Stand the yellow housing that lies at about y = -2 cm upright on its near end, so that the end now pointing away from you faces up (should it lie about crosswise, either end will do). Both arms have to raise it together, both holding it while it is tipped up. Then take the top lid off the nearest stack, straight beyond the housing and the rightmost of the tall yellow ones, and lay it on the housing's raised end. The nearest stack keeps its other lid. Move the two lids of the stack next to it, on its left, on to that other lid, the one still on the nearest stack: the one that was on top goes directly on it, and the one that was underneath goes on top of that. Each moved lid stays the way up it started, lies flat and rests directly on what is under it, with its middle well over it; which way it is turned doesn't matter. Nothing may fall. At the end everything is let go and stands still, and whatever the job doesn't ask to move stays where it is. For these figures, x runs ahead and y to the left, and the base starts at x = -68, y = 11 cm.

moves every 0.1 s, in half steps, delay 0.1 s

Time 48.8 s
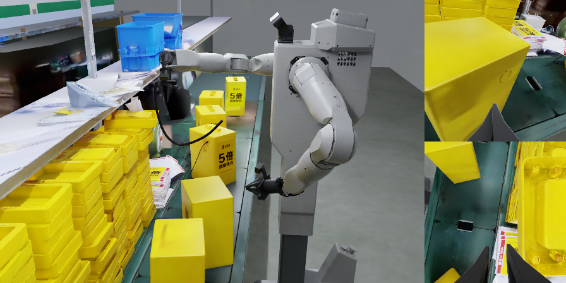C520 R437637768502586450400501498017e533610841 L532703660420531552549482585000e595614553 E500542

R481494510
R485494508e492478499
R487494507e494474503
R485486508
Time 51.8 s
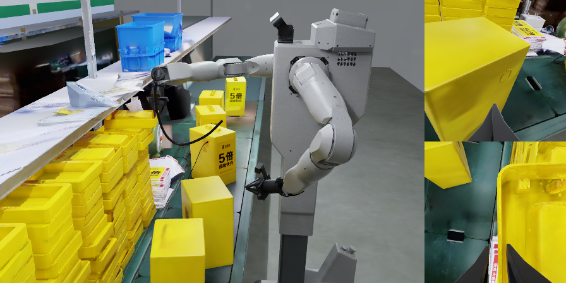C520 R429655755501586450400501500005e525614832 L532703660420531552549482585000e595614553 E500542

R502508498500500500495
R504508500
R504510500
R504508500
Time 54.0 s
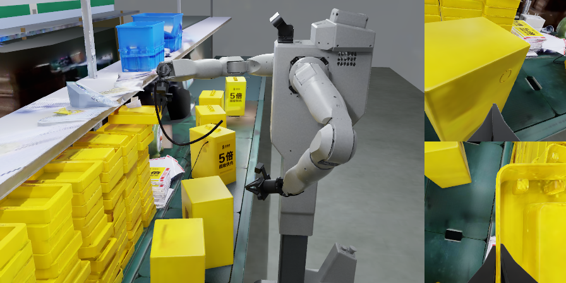C520 R438649751499587450400495493004e529613837 L532703660420531552549482585000e595614553 E500542

R551504485500494498496
R560504480500492498496
R574502474500488498496
R552502480500492498496
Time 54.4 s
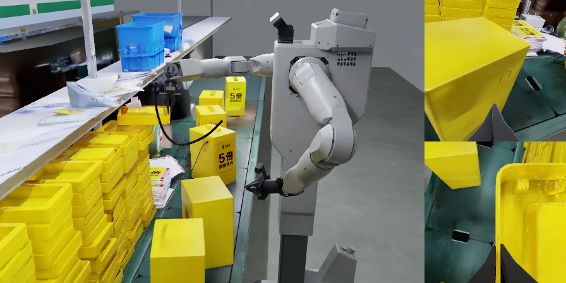C520 R449649747502587450401495487004e533613840 L532703660420531552549482585000e595614553 E500542

R552502482500492498496e515516508
R560500480500492498496e517516510
R576504474500488496496
R556510480502492496496
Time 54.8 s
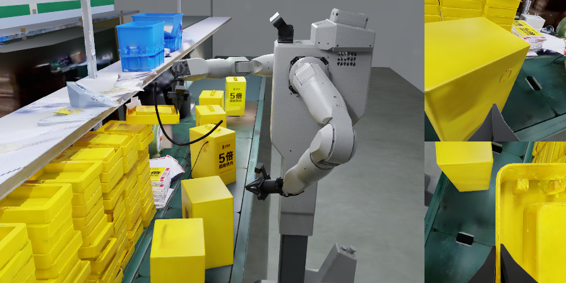C520 R460647743504587450402494481004e536614842 L532703660420531552549482585000e595614553 E500542

R554508480502492496496
R562504477500490498496
R572502474500488498496
R552504482500492498496
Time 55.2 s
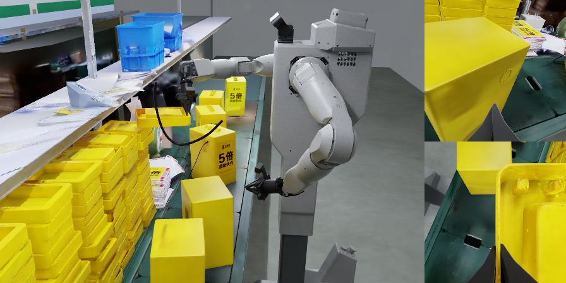C520 R471647738508587451404494474004e538615844 L532703660420531552549482585000e595614553 E500542

R548510477500490498496
R557518470502488498496
R569520463502484498496e501526492
R549516473500488496496e501524492
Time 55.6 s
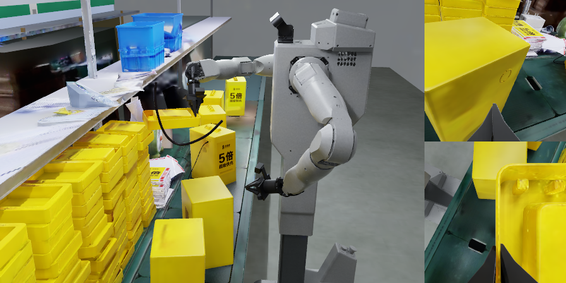C520 R481648733512587452406494467004e539616844 L532703660420531552549482585000e595614553 E500542

R543530467500488496496
R542538459500484498496
R549542451500478498496
R540532460500484498496
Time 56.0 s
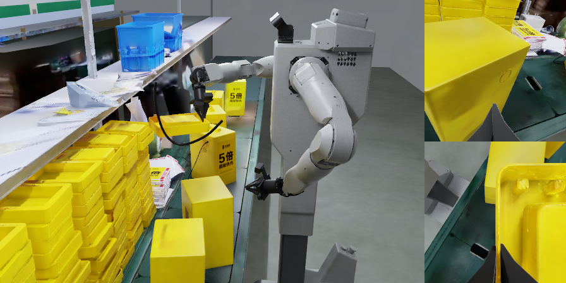C520 R489652726517587453410495457004e538620842 L532703660420531552549482585000e595614553 E500542

R530536463502484498496
R528546457500482498496
R531554449500478498496
R526540461500484498496
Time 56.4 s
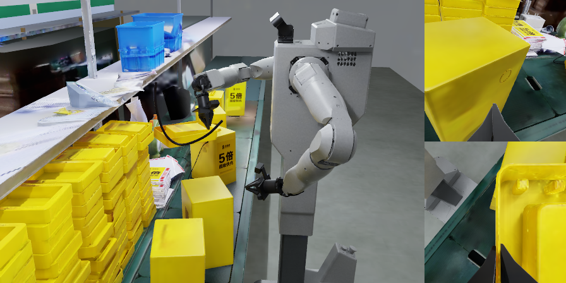C520 R494660718523587456416495446004e534624837 L532703660420531552549482585000e595614553 E500542

R524540461500484498496
R526546457500482498496
R529554449502480498496
R526540459500484498496e484534461
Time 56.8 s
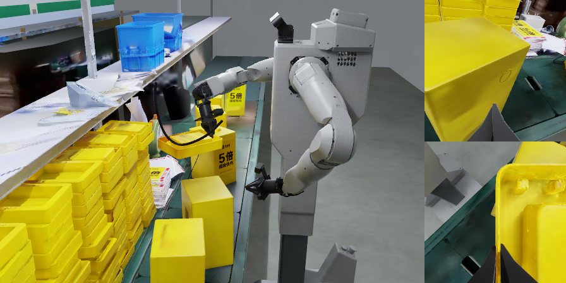C520 R498668711528587459423495437004e531628831 L532703660420531552549482585000e595614553 E500542

R526540461500484498496e488536461
R530548457500482498496
R531556451502478498496
R526538459500484496496
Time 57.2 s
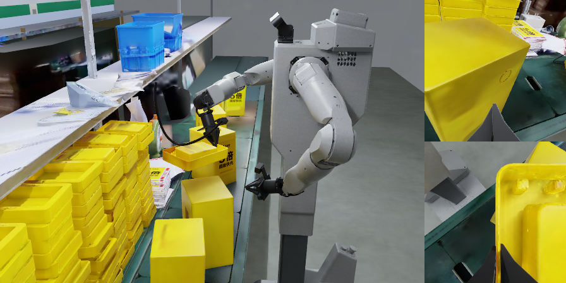C520 R502677703532587463431495428004e527633824 L532703660420531552549482585000e595614553 E500542

R526540463500484496496
R526550461502482498496
R528560457502482500496
R526540463500486498496
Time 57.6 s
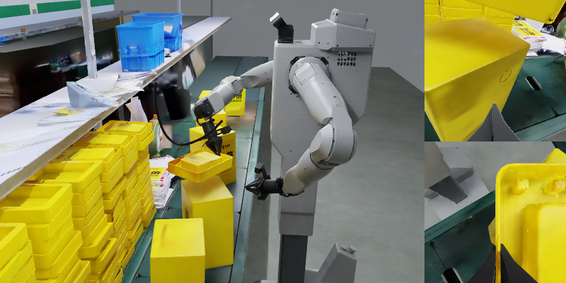C520 R505685696536587467440495420004e524637816 L532703660420531552549482585000e595614553 E500542

R523548473500490496496
R514564482502492498496
R509570485
R513556489502496496496e512536479
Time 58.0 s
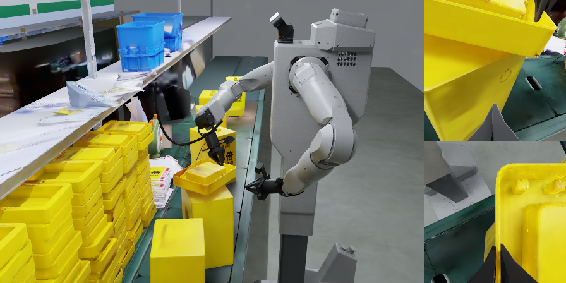C520 R507696692538587470444496417004e524642811 L532703660420531552549482585000e595614553 E500542

R515544492504496496496e512532483
R512526497502498496514
R506512497502500498514
R506508497502500498512
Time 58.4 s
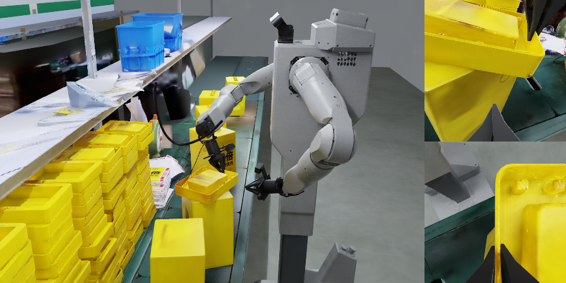C520 R509700691540587471445497416016e525645809 L532703660420531552549482585000e595614553 E500542

R508508501
R508508503
R508508501
R506506501
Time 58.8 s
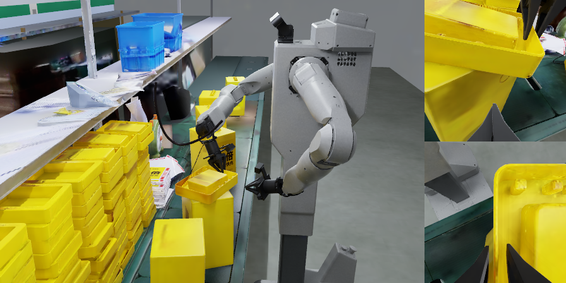C520 R509700691540587471445497416017e525645809 L532703660420531552549482585000e595614553 E500542

R486464516
R465424530
R466436522
R475468511
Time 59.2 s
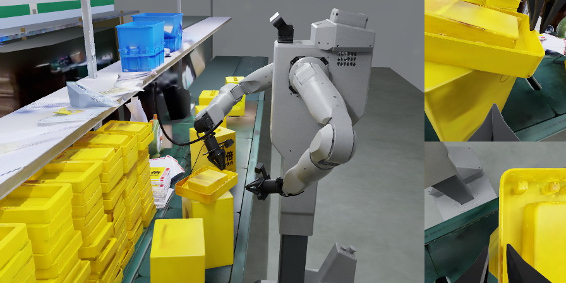C520 R504691694540587471445498416017e524643810 L532703660420531552549482585000e595614553 E500542

R498498504
R510508499
R506502499
hold
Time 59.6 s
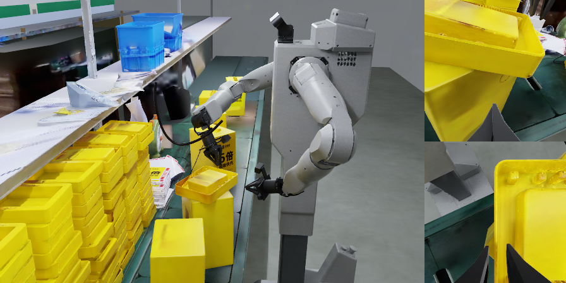C520 R504691695540587471445498416017e523641811 L532703660420531552549482585000e595614553 E500542

hold
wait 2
R472486503500510500500
R445474508500518500500
R427468510500522500500
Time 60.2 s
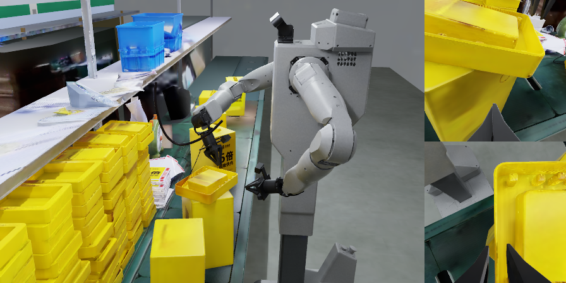C520 R502690694540586469441499419017e523640811 L532703660420531552549482585000e595614553 E500542

R445476510500516502500
R451478509500516502500
R443474508500520500500
R431472509500522500500
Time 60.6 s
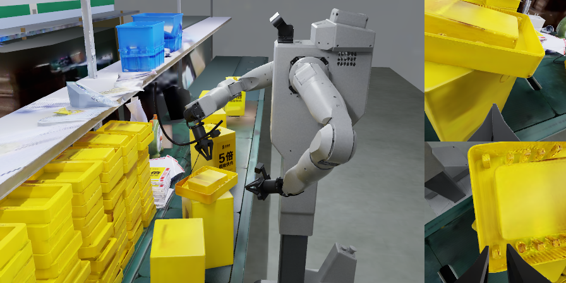C520 R491685696536586465432499427017e522638812 L532703660420531552549482585000e595614553 E500542

R446476508500516502500
R448474507500516502500
R443472508500518500500
R429470509500522500500
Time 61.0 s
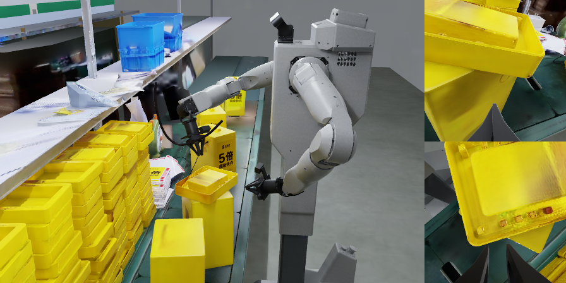C520 R480680698532586461423500436017e520636812 L532703660420531552549482585000e595614553 E500542

R446474506500516502500
R450474503500514502500
R442472504500518500500
R430468507500522500500
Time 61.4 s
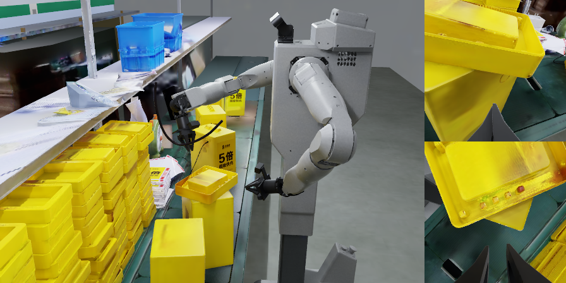C520 R470675699527586458416500446017e519633811 L532703660420531552549482585000e595614553 E500542

R448474505500516502500
R450472505500516502500
R442470506500518500500
R430468507500522500500
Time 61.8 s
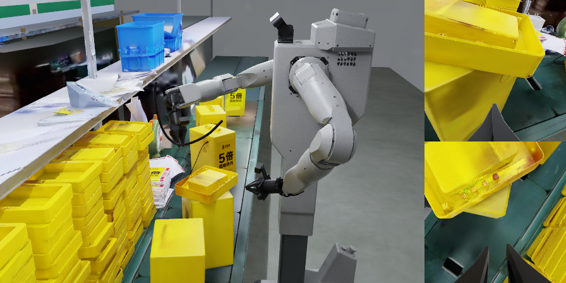C520 R459671701522587455410501457017e516631809 L532703660420531552549482585000e595614553 E500542

R448474505498516502500
R450472503498514502500
R442472506500518500500
R430468507502522500500
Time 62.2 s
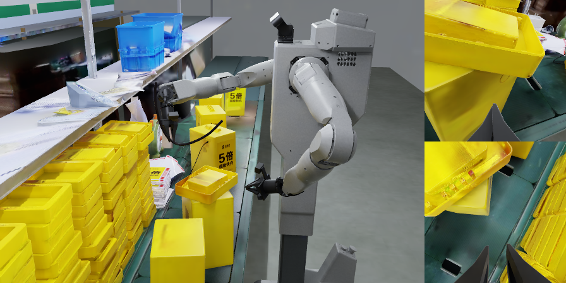C520 R448666702516587453405501469017e514629807 L532703660420531552549482585000e595614553 E500542

R450472505500514502500
R450468503498514502500
R442470506500520500500
R428468507500524500500
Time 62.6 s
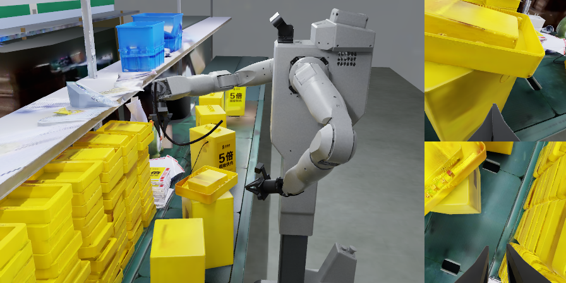C520 R438661704510587451402501481017e511626803 L532703660420531552549482585000e595614553 E500542

R450472505500514502500
R452468503500514502500
R442468506500518500500
R432468505500522500500e482488466
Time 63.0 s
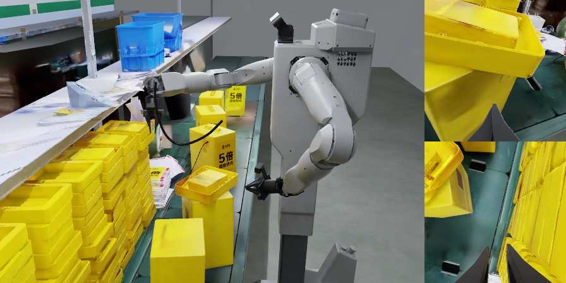C520 R427656705505587451400501493017e509623800 L532703660420531552549482585000e595614553 E500542

R450472503500516502500e487490475
R464480502500510502500
R466484504500510500500
R464484504500512500500
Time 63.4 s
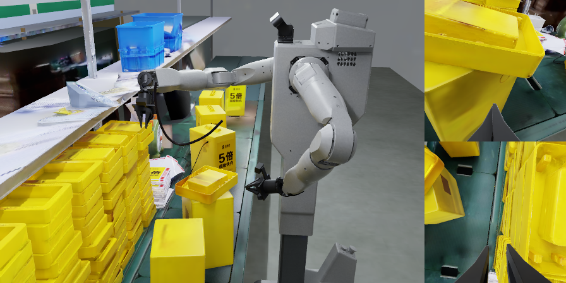C520 R418651706499587450400501503017e506621795 L532703660420531552549482585000e595614553 E500542

R470484503500510502500
R476484502500506502500
R480486502500506500500
R480486502
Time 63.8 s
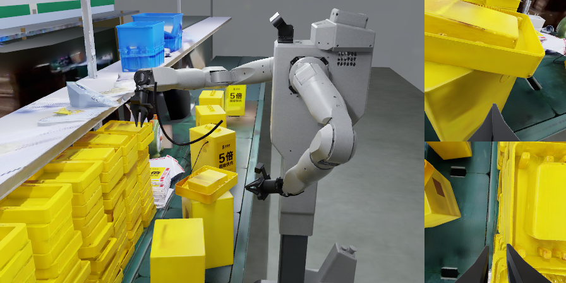C520 R414649707497587451400501509017e505619793 L532703660420531552549482585000e595614553 E500542

R482488502500504500500
R484488500500506502500
R484488500
R488490501
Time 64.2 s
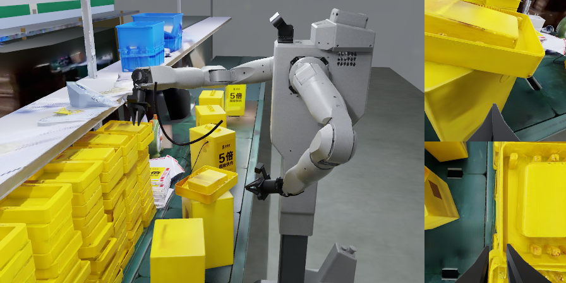C520 R411648707495587451401501512017e504618791 L532703660420531552549482585000e595614553 E500542

R494494501
R496494500
R498496500
R498496500
R498496500
R498496500
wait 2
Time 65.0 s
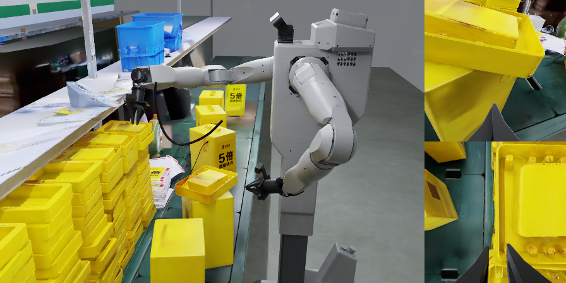C520 R410647707495587451401501512017e504617790 L532703660420531552549482585000e595614553 E500542

hold
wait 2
R498516476
R495532450
R498534444
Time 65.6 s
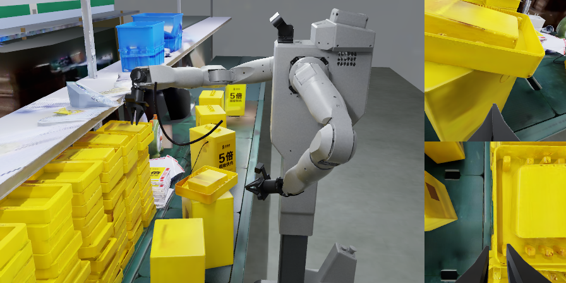C520 R408648704493587451401500514017e503618787 L532703660420531552549482585000e595614553 E500542

R504538437
R500542438
R497540452
R502552464
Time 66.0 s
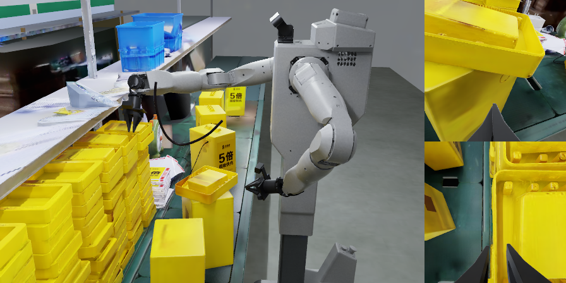C520 R408654692494586450401500513017e502620779 L532703660420531552549482585000e595614553 E500542

R501566476
R501560492
R504548500
R502528502
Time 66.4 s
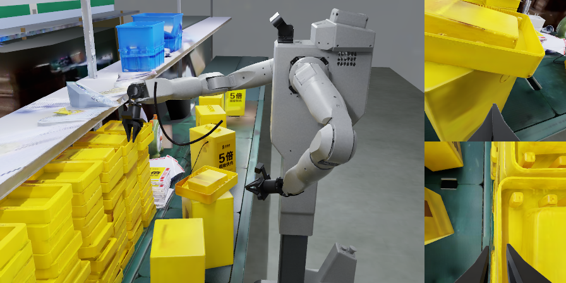C520 R409663689495586450401501512017e503623774 L532703660420531552549482585000e595614553 E500542

R498516504
R500510500500500500482
R500508500500500500482
R502506500500500500495
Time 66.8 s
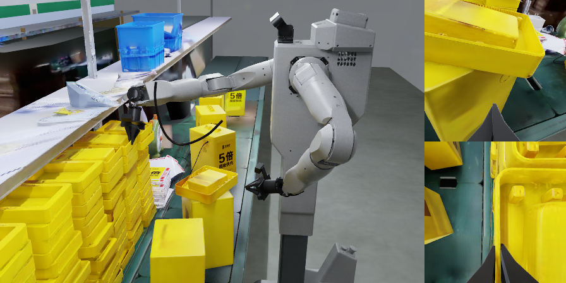C520 R408665689494586450401501513004e503624774 L532703660420531552549482585000e595614553 E500542

R502504500
R502506500
R502506502
R504474502
R504440504502500502497
R506418501
R496398502501500508497
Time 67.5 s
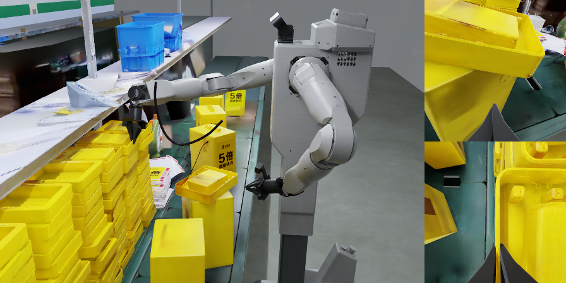C520 R411660689496587451401502512004e503623775 L532703660420531552549482585000e595614553 E500542

R490424505499500508497
R494462505
R496490502
hold
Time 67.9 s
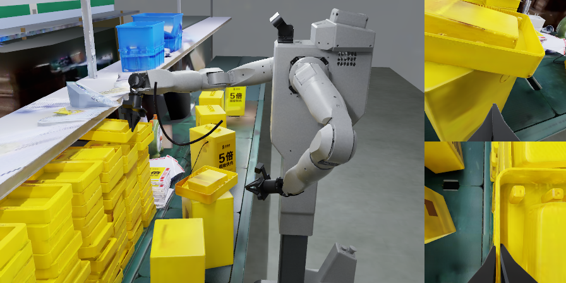C520 R410650689493587450401499512004e502618777 L532703660420531552549482585000e595614553 E500542

hold
R498494502
R498492500
R500494500
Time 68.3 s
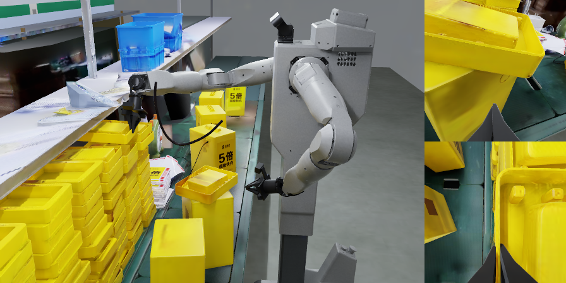C520 R410651690493587451401499512004e502619777 L532703660420531552549482585000e595614553 E500542

R498494500
R498494500
R498496500
hold
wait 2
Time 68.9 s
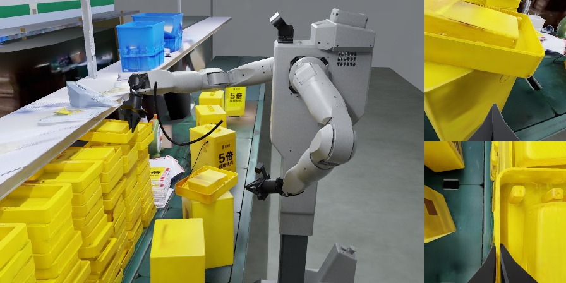C520 R410651690493587451401499512004e502619779 L532703660420531552549482585000e595614553 E500542

R507500529
R512500559500502500497
R512502579
R509510586502506498497
R512510583500506498497
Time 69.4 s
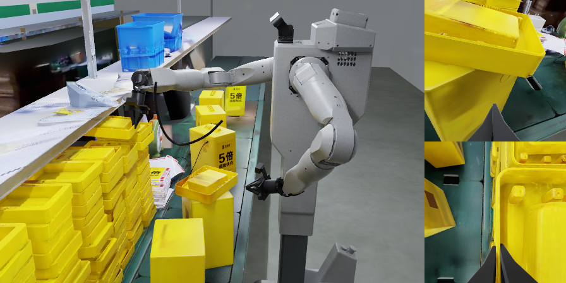C520 R411649701492587451401498513004e504620788 L532703660420531552548482586000e595614553 E500542

R517510573
R517508573500504498497
R518510577
R516504575500504498497
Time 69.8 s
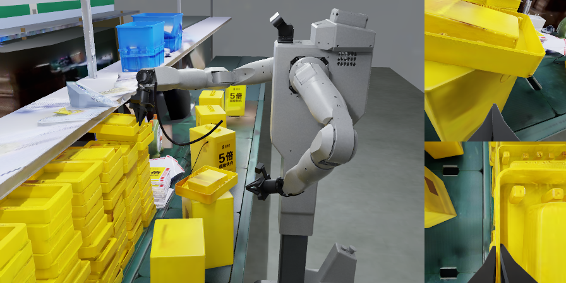C520 R415650715491587451401498515004e508621800 L532703660420531552548482586000e595614553 E500542

R514506575500504498497
R516510577500504500497
R517510565
R511518545
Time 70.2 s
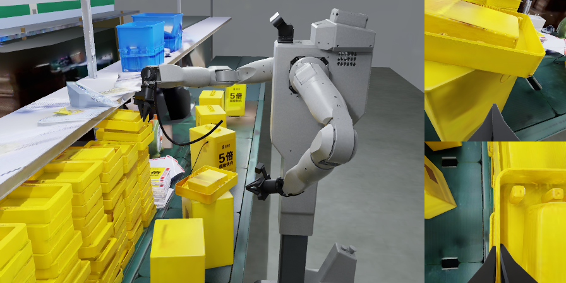C520 R417650729490587451401498517004e513622810 L532703660420531552548482586000e595614553 E500542

R507528531500504498497
R507532509
R506534499
R504526498500500498514
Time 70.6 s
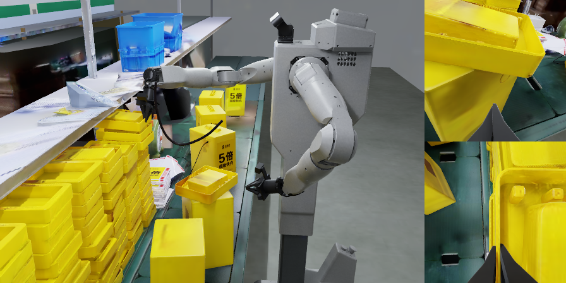C520 R418654734489587452402498518004e516623814 L532703660420531552549482586000e595614553 E500542

R502514498500500498514
R502506496500500500511
R504506496
R504508498
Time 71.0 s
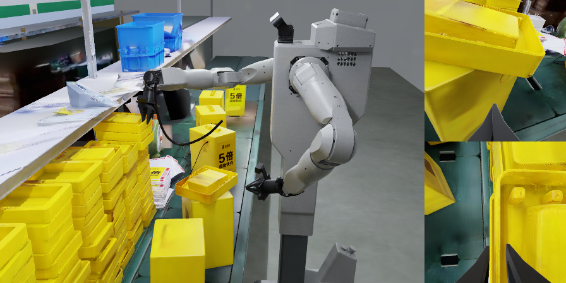C520 R418655733489587451402498518016e516624814 L532703660420531552549482586000e595614553 E500542

R504510500
R504508500
R508466521
R513424545
R506436540
R492462525
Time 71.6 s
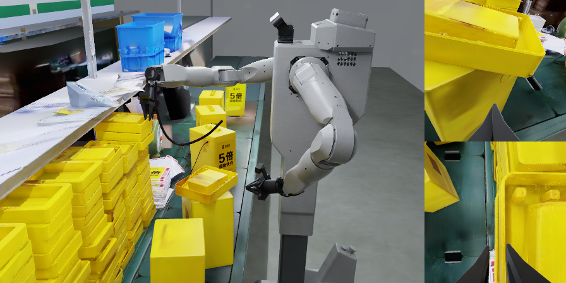C520 R419646738490587451402498518016e517622817 L532703660420531552548482586000e595614553 E500542

R498494504
R506512495
R506512495
R502504498
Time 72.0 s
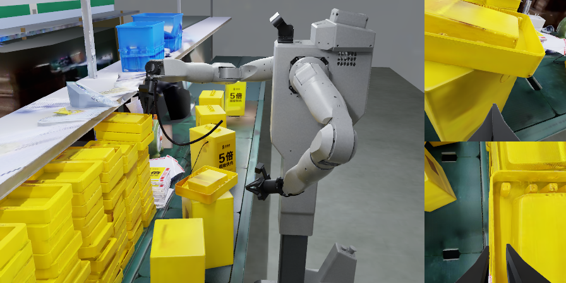C520 R419645739489587451402498518016e517620818 L532703660420531552549482586000e595614553 E500542

hold
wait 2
R493498473502498498500
R486498443504496498500
R483496427504494500500
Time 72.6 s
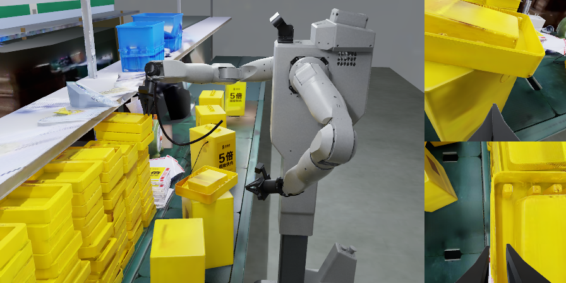C520 R418647735491587452402500518016e515619815 L532703660420531552549482585000e595614553 E500542

R482490423504494500500
R480492426506496499500
R479494436506496499500
R483494431504496500500
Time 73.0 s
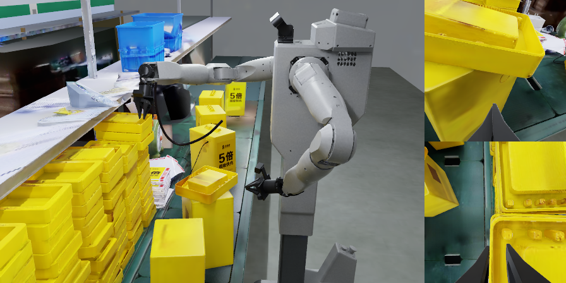C520 R415646721493589454401500515016e508617803 L532703660420531552549482585000e595614553 E500542

R480496428504496500500
R481498438506496499500
R486508443504496500500
R489514451502496500500
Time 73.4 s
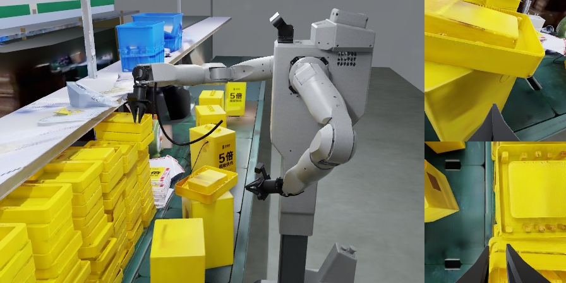C520 R412646708496590456401501512016e504615792 L532703660420531552549482585000e595614553 E500542

R491518467
R492524481
R493524489
R495528494
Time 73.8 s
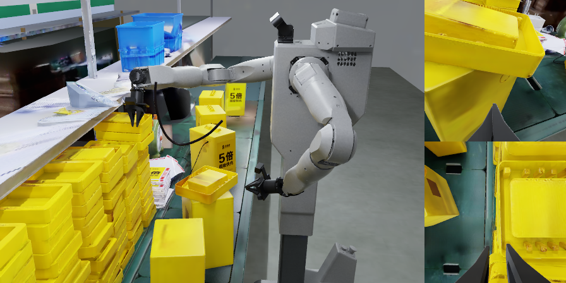C520 R411649702496590456401501511016e502615786 L532703660420531552549482585000e595614553 E500542

R498528496
R497522494
R497518494
R497516494
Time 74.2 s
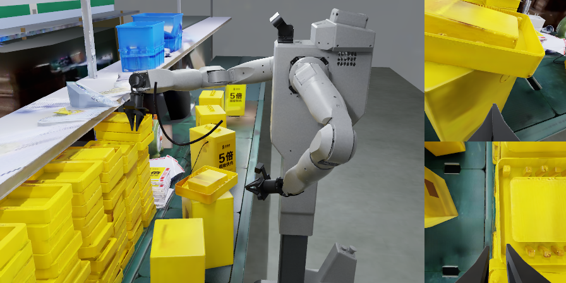C520 R410653701496590456401502512016e502617784 L532703660420531552549482585000e595614553 E500542

R496518496
R496518498504500502500
R498512500
R498504500
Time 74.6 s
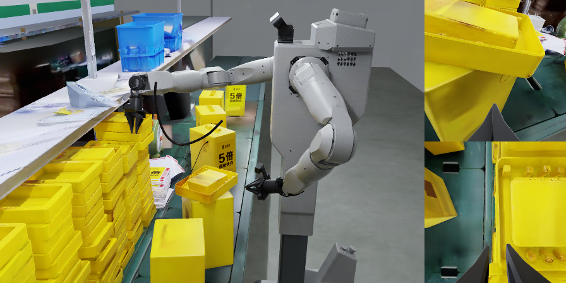C520 R410656700496591458401501511016e502618783 L532703660420531552549482585000e595614553 E500542

hold
hold
hold
R496524482500498500500
R496548464
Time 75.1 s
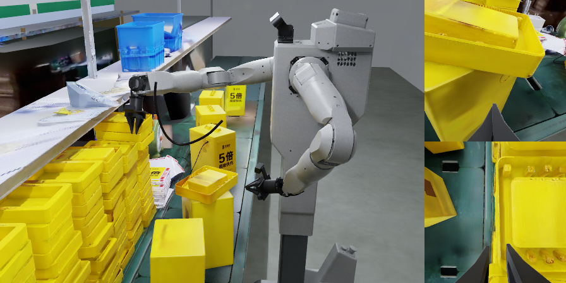C520 R409657700496591458401501512016e502619781 L532703660420531552549482585000e595614553 E500542

R500540466
R508546461500494498500
R500550458
R497536474
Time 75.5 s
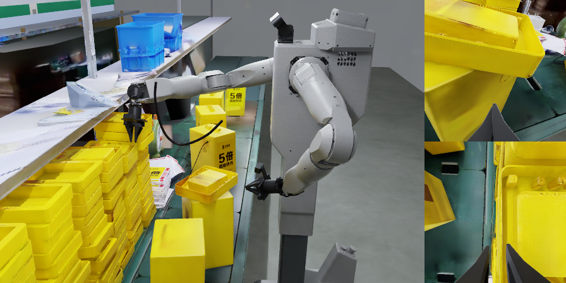C520 R408665693496590458400500510016e502622774 L532703660420531552549482585000e595614553 E500542

R504544477
R504558479
R499554490
R506542495
